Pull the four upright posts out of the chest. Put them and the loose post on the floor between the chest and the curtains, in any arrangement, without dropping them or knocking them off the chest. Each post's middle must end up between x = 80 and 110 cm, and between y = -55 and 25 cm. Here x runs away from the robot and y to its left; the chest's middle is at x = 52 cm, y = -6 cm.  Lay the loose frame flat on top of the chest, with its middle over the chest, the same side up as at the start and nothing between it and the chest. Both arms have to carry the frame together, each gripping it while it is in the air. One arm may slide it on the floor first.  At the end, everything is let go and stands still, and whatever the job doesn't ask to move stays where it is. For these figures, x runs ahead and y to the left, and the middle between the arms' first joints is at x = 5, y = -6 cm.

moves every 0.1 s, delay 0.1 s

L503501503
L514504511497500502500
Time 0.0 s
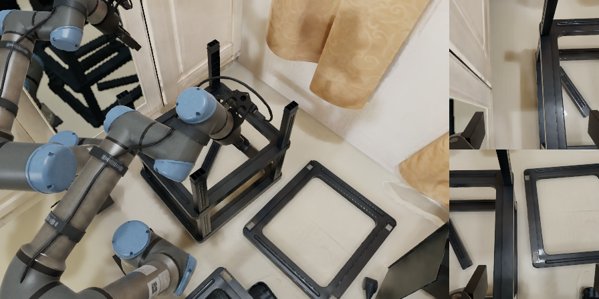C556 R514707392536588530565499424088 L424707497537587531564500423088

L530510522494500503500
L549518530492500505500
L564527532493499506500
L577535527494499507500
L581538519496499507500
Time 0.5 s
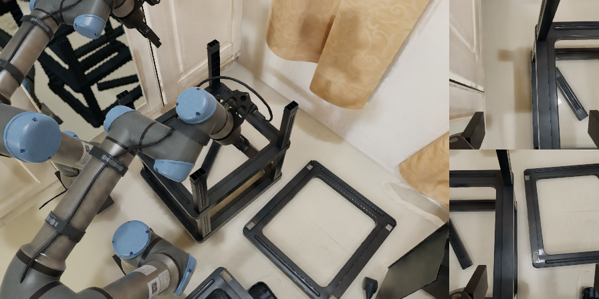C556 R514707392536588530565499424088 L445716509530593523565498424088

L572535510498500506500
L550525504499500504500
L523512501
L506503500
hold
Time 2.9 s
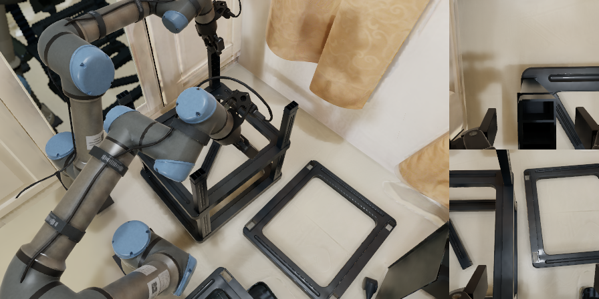C556 R514707392536588530565499424088 L490747533516598514565500424054

L500499500500500500460
L500499500500500500460
L500499500500500500472
L500499500500500500473
L500498500500500500473
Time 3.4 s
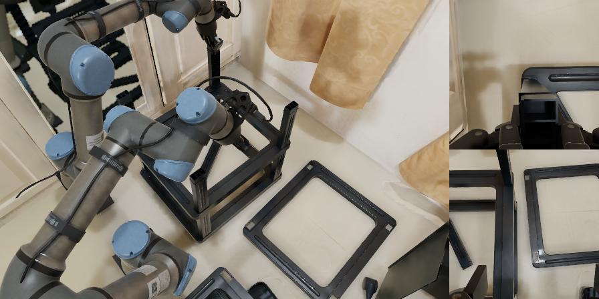C556 R514707392536588530565499424088 L490747533516598514565500424027

L500496500500500500473
L500494500
L500493500
L500490500
L500489500
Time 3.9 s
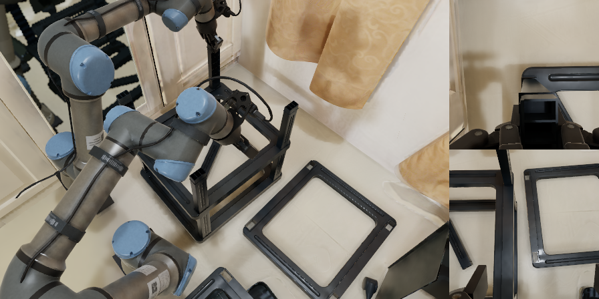C556 R514707392536588530565499424088 L490745533515598513565500424027

L500484500
L500481500
L500486500
L500493500
hold
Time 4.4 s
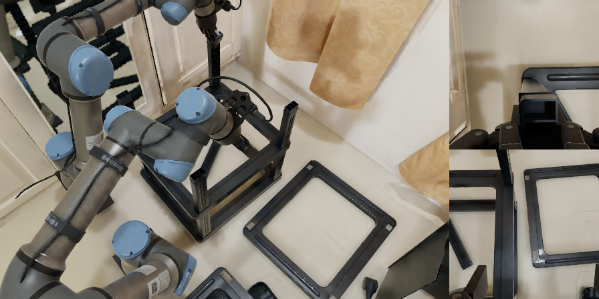C556 R514707392536588530565499424088 L490740533515598514565500424027

hold
L503498503
L511495512
L524492524
L534492533
L540492537
L540495537
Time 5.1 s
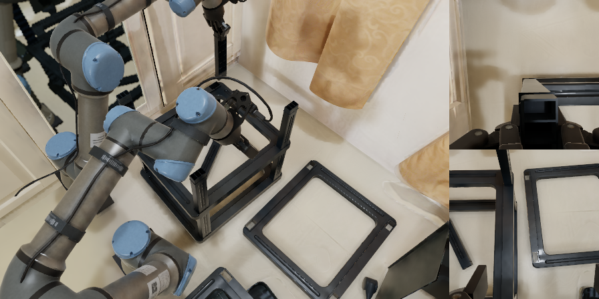C556 R514707392536588530565499424088 L501736544516598514565500424027

L537498532
L529501525
L519503515
L508503507
L502503501
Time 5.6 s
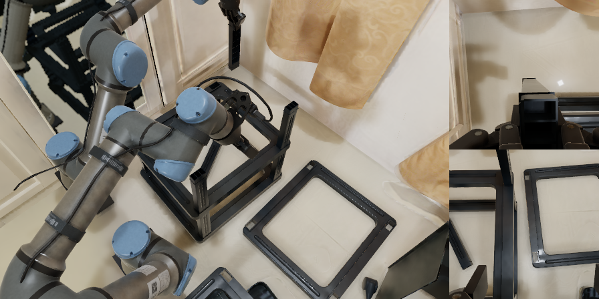C556 R514707392536588530565499424088 L512735554516598514565500424027

hold
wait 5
L503509503
L508534509
L515569516
L517602519
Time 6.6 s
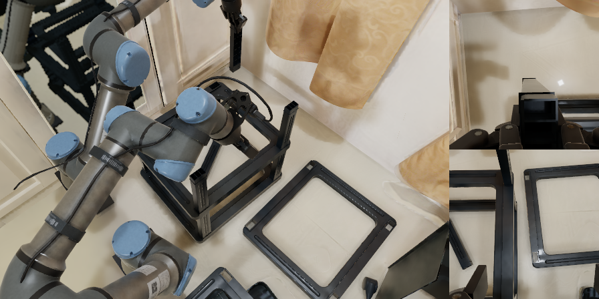C556 R514707392536588530565499424088 L515746557516598514565500424027

L516623517
L511633511
L505630503
L499617496
L496593492
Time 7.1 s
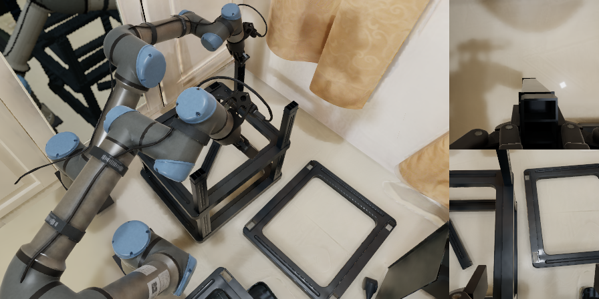C556 R514707392536588530565499424088 L519802561516598514565500424027

L496560493
L498526497
L499507500
L500500500
hold
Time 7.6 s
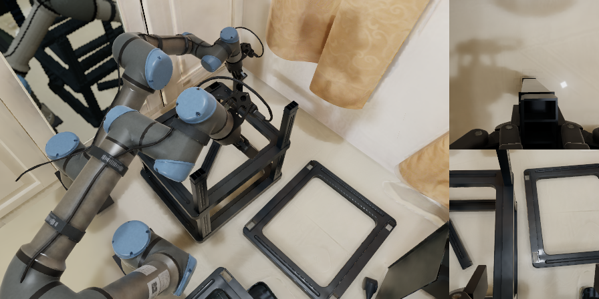C556 R514707392536588530565499424088 L518818559515598514565500424027

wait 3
R491509500499500502500
R469531500497499507500
R441561497494499512500
R425582490491499515500
R425589481488500514500
R440578477488500511500
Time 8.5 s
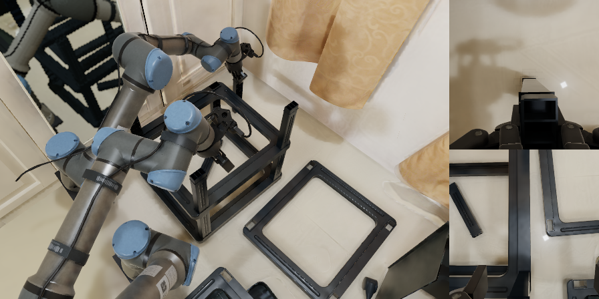C556 R491733389521596521565502424088 L518818559516598514565500424027

R461554481491500506500
R483525490496500502500
R496507497
hold
hold
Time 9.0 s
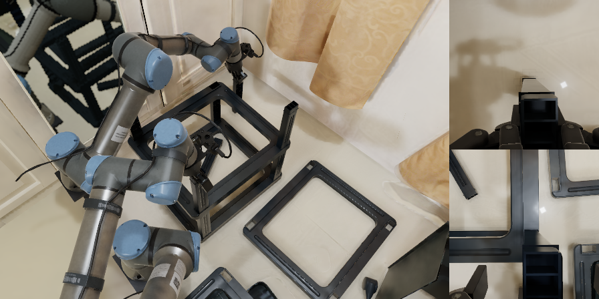C556 R481747384516598513565500424088 L518818559516598514565500424027

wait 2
R500500500500500500460
R500499500500500500460
R500499500500500500460
R500499500500500500460
R500499500500500500460
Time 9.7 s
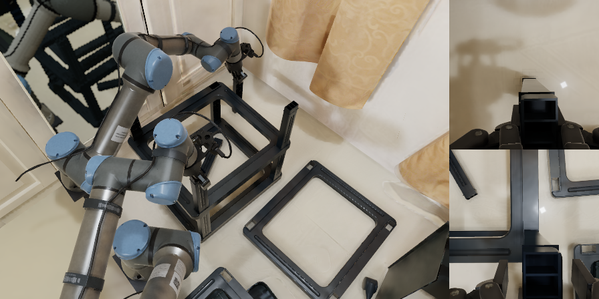C556 R481747384516598513565500424041 L518818559516598514565500424027

R500499500500500500460
R500500500500500500466
R500500500500500500474
R500498500500500500474
R500497500500500500474
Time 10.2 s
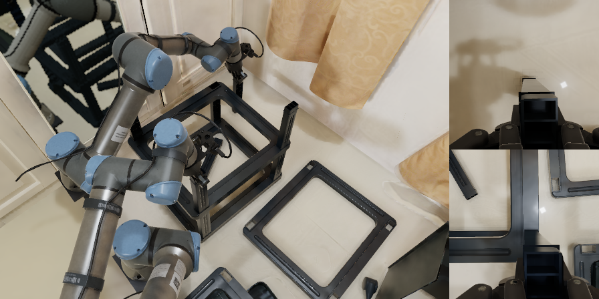C556 R481747384516598513565500424027 L518818559516598514565500424027

R500495500
R500494501
R500491501
R500490500
R499486500
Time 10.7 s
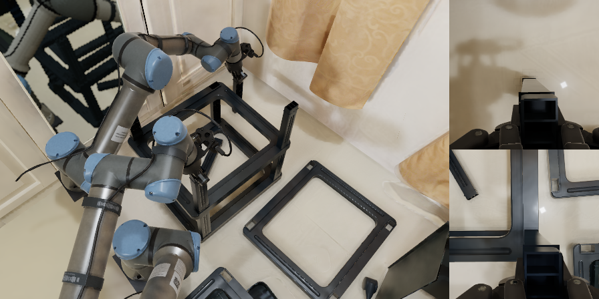C556 R481743384516598514565500424027 L518818559516598514565500424027

R499483500
R500487501
R500495501
hold
hold
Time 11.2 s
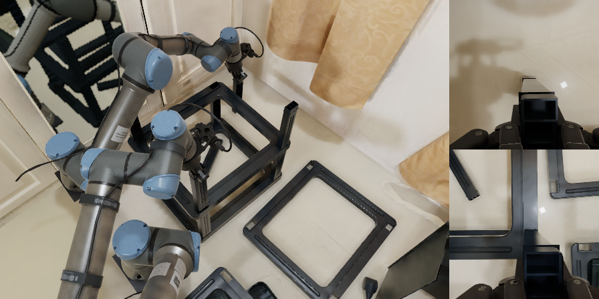C556 R481739385516598513565500424027 L518818559516598514565500424027

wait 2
R501498502
R502492507
R505483516
R508474527
R512468537
R516464547
R520462557
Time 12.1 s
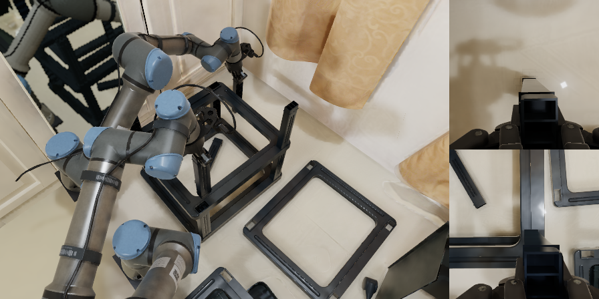C556 R486726400516598513565500424027 L518818559516598514565500424027

R525462566
R531466574
R538472581
R544479586
R550488589
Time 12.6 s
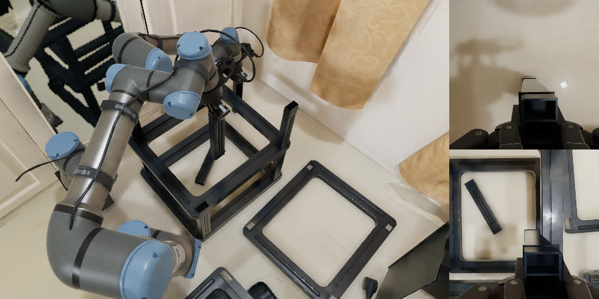C556 R502713435516598513565500424027 L518818559516598514565500424027

R554498590
R559508589
R562518586
R564527580
R564535573
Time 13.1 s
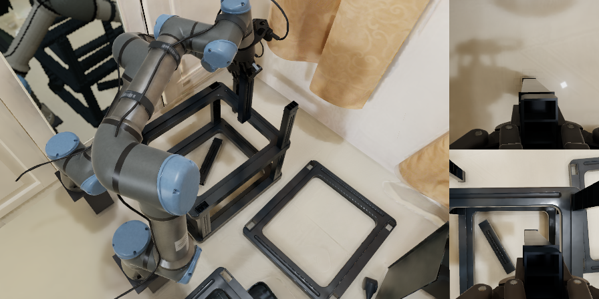C556 R526717470516598513565500424027 L518818559516598514565500424027

R562539564
R559542555
R553542546
R546541537
R537536528
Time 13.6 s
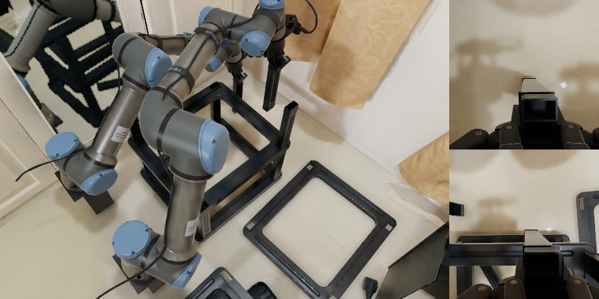C556 R551736495516598513565500424027 L518818559516598514565500424027

R528527520
R518517512
R508508505
R502502501
hold
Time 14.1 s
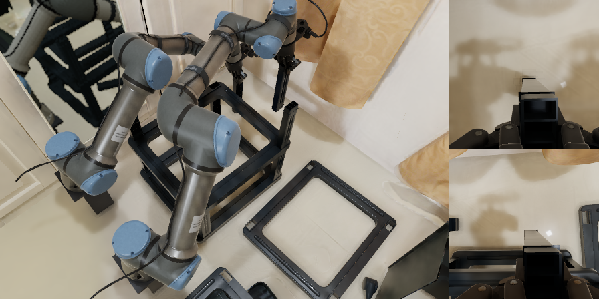C556 R559743500516598513565500424027 L518818559516598514565500424027

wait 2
R502510503
R506538511
R510576519
R511610523
R509628520
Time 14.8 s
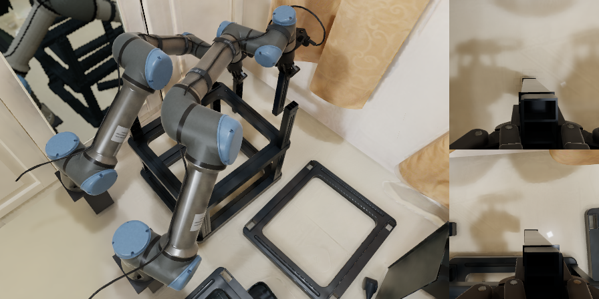C556 R562765506516598514565500424027 L518818559516598514565500424027

R504634513
R499626504
R496604498
R497569496
R498532498
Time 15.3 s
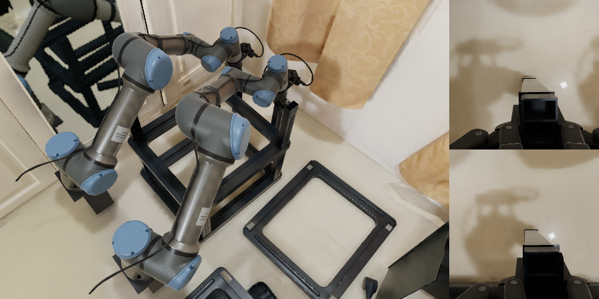C556 R562815508516598514565500424027 L518818559516598514565500424027

R499509500
hold
hold
hold
R499501500500500500540 L500500501500500500540
R499500500500500500540 L500500500500500500540
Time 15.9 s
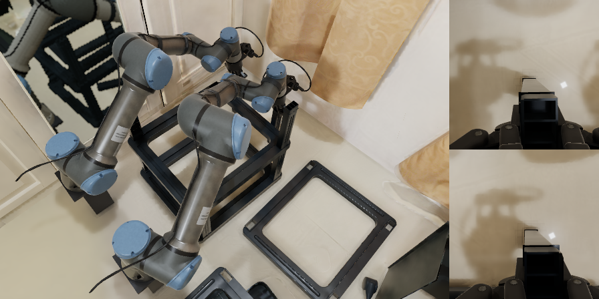C556 R562817508516598513565500424027 L518818559516598514565500424027

R500492500500500500540 L500492500500500500540
R500484500500500500540 L500485500500500500540
R500465500500500500533 L500467500500500500530
R501451501501500500520 L501454501500500500518
R502438499501500500507 L498440497500500500505
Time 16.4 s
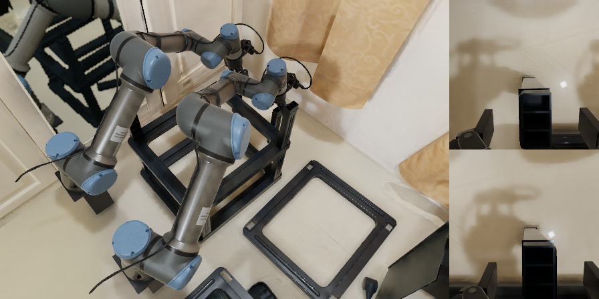C556 R562809508515598513565500424080 L518808559515598513565500424080

R503434497 L495437493
R506437489 L486441480
R509443484 L479448470
R512452478 L472456459
R513456477 L471459456
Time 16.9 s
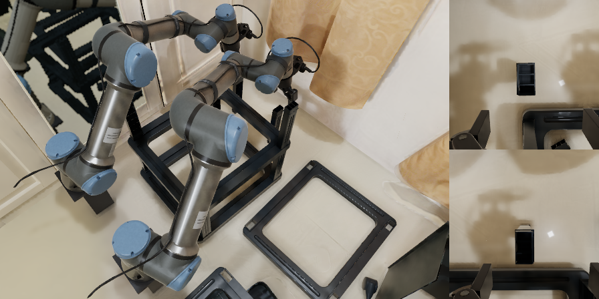C556 R564784503515598513565500424081 L511782550516598513565500424080

R513460476 L469463453
R512461475 L469464454
R513460475 L468464453
R513460475 L468465453
R513461475 L468465453
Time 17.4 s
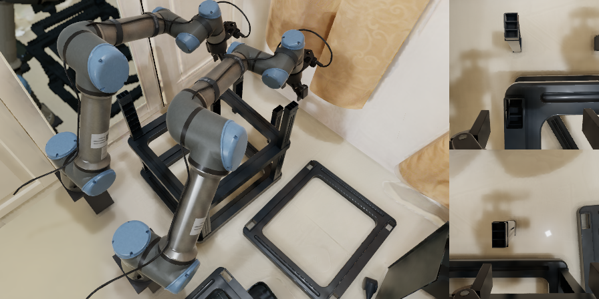C556 R570766491515598513565500424081 L495764526516598513565500424080

R513461475 L468465453
R513460475 L468464453
R513460475 L468465453
R512460474 L468465453
R512461474 L468465453
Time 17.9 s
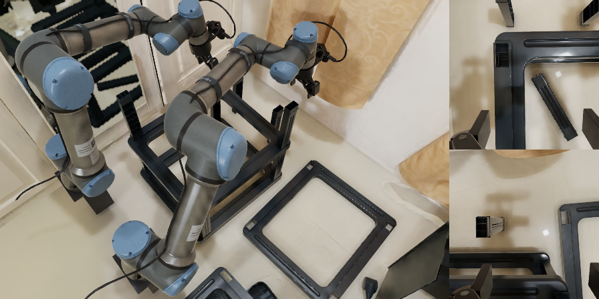C556 R576749480515598513565500424081 L481748505516598514565500424080

R512461475 L468465454
R513462476 L469466455
R511467479 L474472462
R509472482 L479477468
R504484490 L488488483
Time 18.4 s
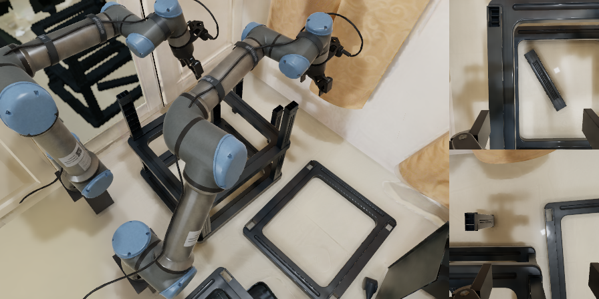C556 R580737471515598513565500424081 L470735489516598514565500424080

R502491495 L495496493
R500497499
R500497499
R500497499
R500498499
hold
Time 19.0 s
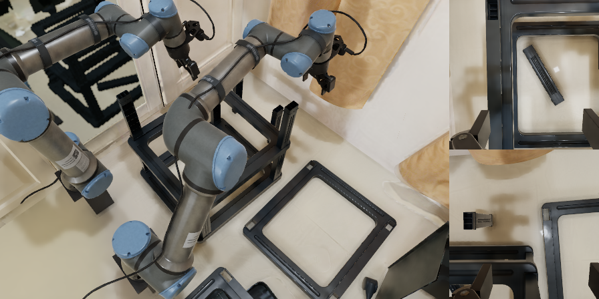C556 R581734470515598514565500424081 L468734487516598514565500424080

hold
R498501498
R491504493
R481509486
R471515478
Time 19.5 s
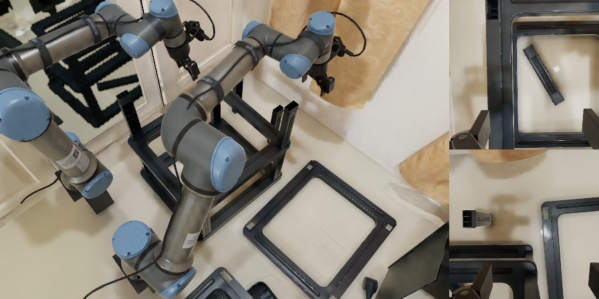C556 R578736467515598514565500424081 L468734487516598514565500424080

R465519473
R462521469
R463521469
R469519473
R480513482
